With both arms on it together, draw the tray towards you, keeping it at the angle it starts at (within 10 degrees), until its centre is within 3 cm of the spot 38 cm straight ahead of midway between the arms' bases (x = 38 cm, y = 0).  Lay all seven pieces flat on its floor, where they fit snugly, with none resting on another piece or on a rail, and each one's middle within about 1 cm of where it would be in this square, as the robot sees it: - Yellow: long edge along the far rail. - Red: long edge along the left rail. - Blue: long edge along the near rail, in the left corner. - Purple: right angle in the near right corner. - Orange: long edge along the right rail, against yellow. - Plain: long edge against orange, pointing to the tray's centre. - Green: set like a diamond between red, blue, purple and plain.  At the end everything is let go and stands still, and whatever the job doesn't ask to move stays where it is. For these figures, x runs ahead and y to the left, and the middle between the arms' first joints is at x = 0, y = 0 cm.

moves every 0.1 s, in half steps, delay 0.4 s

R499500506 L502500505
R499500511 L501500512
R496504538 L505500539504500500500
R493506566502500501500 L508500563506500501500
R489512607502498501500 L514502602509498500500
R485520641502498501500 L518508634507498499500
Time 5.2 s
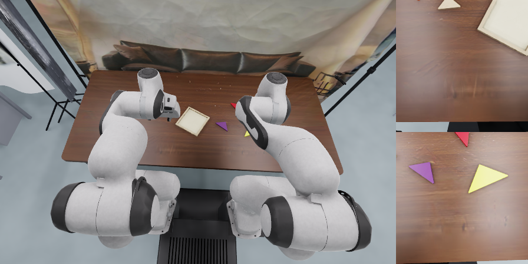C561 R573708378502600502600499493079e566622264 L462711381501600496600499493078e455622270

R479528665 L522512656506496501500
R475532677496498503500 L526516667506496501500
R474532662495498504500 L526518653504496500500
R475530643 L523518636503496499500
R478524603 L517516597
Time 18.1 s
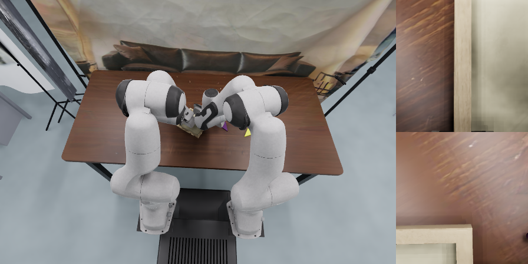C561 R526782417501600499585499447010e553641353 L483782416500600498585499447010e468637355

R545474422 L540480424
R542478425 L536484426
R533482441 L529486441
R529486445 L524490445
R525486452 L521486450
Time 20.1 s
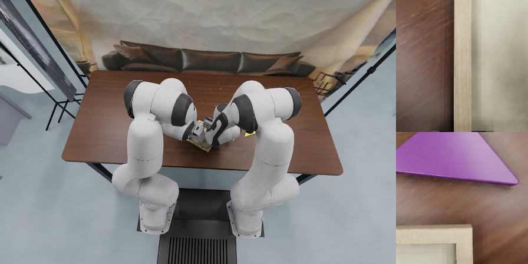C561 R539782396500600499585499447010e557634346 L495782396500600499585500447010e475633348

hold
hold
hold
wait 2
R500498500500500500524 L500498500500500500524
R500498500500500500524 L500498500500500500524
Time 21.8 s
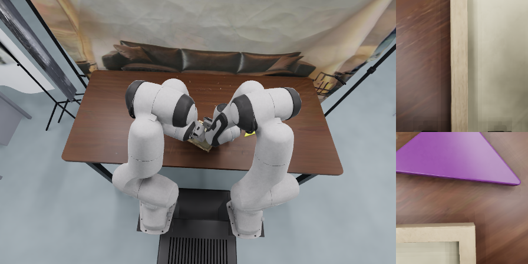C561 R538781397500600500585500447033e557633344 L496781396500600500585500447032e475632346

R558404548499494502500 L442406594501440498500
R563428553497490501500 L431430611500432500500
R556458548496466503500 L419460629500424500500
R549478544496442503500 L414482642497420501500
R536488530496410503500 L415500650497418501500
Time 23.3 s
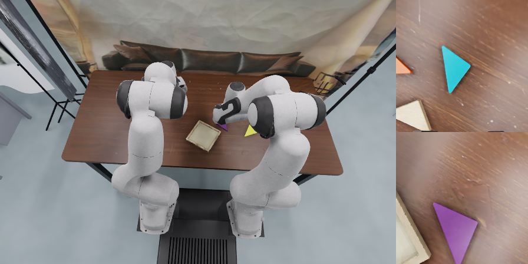C561 R551761414499600501579500562033e568626336 L468760448501600501587499549032e469636354

R510496498496490498500 L480498508497490501500
R511496497498492499500 L480498508497492501500
R513496498499494497500 L480498508497492501500
R513496498 L482498509497494501500
R508498497 L487500507
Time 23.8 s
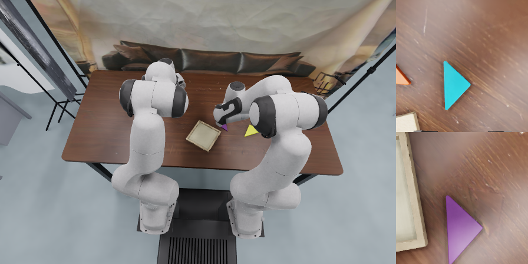C561 R551761414499600501565500576033e569626336 L467760451501600501584499555032e469639356

R503498499 L494502503
R498498499
R498498499 L505502498
L504500497
hold
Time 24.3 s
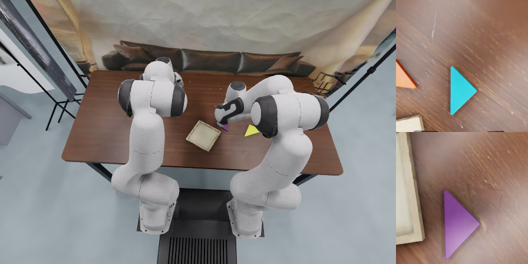C561 R553761414500600500563500577033e570626336 L464760452501600500581499558032e468639357

hold
L496498498
hold
hold
hold
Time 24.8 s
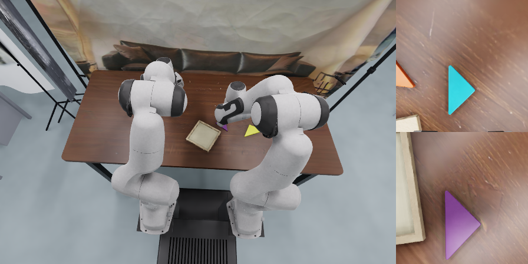C561 R552761414500600500563500578033e570626336 L465761452501600500581499558032e468640357

hold
R497502501500500500533
R496504503500500500533
R491516504500500500520
R486530509
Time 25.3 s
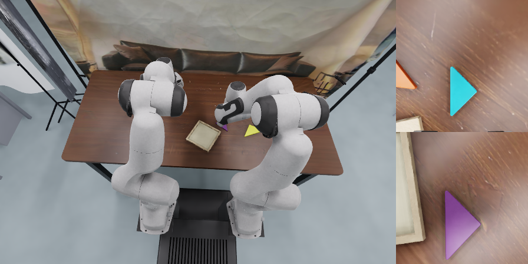C561 R552761414500600500563500578033e570626336 L465761452500600500582500558032e468640357

R482546513
R477560517
R476570519
R478576520
R484572518
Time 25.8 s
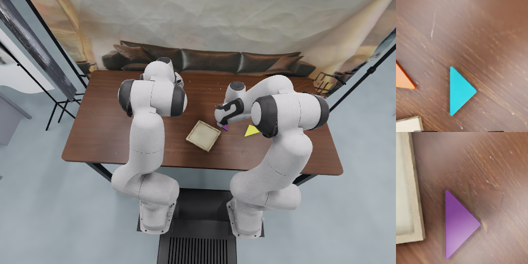C561 R552762414501600499562500579064e570628338 L465761452500600500582500558032e468640357

R487566516
R491556513
R494546512
R494536511
R493530510
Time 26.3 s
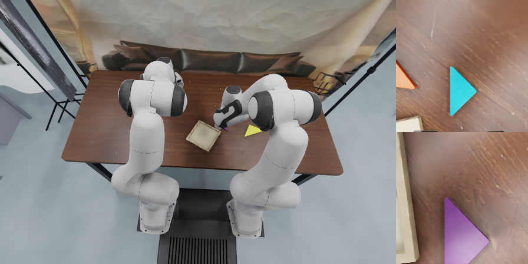C561 R550772415501600499562501579064e570632345 L465761452500600500582500558032e468640357

R493526510
R493526510
R493526510
R493526510
R493522510
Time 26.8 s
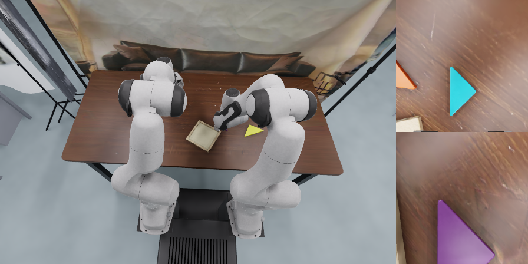C561 R550777415500600498562501579064e570636349 L465760452500600500582500558032e468639357

R494518508
R494516508
R494514508
R493512505
R494510503
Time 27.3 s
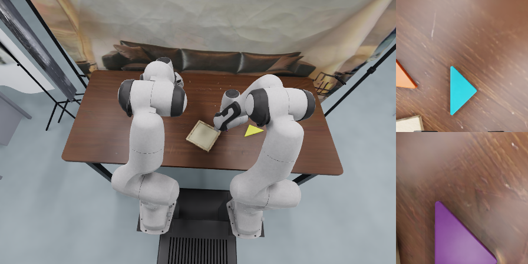C561 R550779415500600498562501579064e570637351 L465760452500600500582500558032e468639357

R496506503
hold
hold
R502496501
R503496499
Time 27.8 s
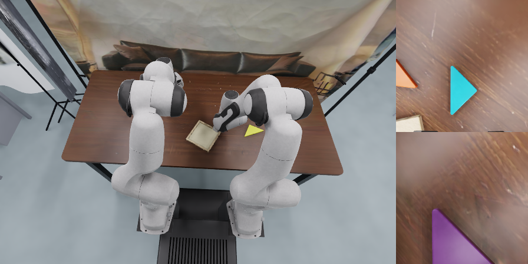C561 R548781416500600500563500578064e569638352 L465760452500600500582500558032e468639357

R501496498
R501496498
R501496498
R501496498
R501496498
R501496498
R501496498
R501496498
R501496498
R501496498
R501496498
R501496498
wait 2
R502500496
R500500496
R500500496
R501502494
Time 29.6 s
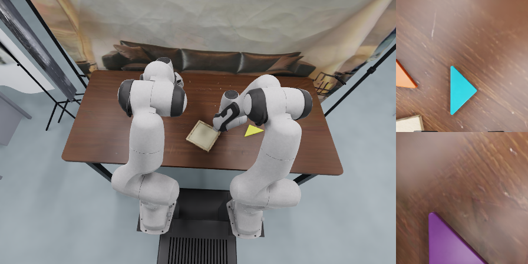C561 R549780417500600500563500578064e569639352 L465760452500600500582500558032e468639357

R501502494498502499500
R501504494
R502504496
R501504498
R501504498
R501506498
R501506498
R502506501
R502506501
R501504503
R501504503
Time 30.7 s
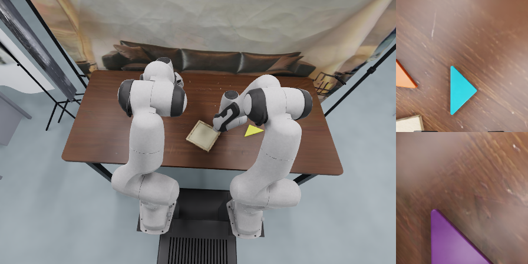C561 R549781416500600500563500578064e569639352 L465760452500600500582500558032e468639357

R501504503
R499504502
R499504502
R497504501
R497504501
R497504501
